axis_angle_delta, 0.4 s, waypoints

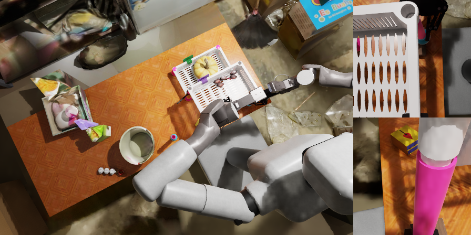R 283 -99 80, 8 84 -54, 98 -16 -11, 20. L 297 30 224, 3 -42 -91, -100 0 -3, 12. Camera 280 312 1258, 8 -4 -100, -46 -89 0

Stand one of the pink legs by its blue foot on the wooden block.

right position: 0.0 0.4 0.1; rotation: 0.97 -0.08 -0.25 2.3; gripper: 0.0
left gripper: 0.0
